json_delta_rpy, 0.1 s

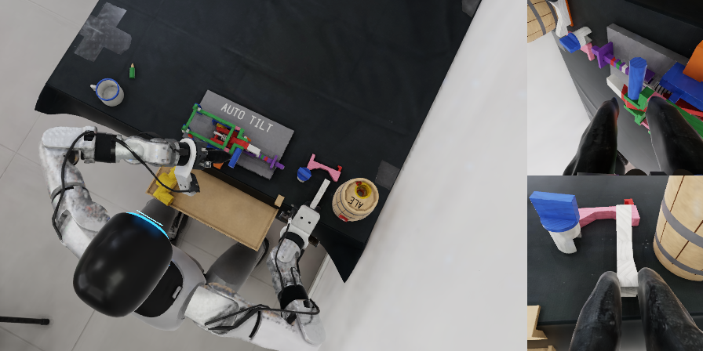R 286 -210 32, 86 -3 -51, -2 -100 3, 14. L 277 28 96, 45 -61 -65, -4 72 -70, 22. Camera 101 -177 1220, 16 9 -98, 49 -87 0

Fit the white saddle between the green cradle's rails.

{"right": {"position": {"x": 1.0, "y": -0.1, "z": 0.0}, "grip": 0.00}, "left": {"grip": 0.27}}
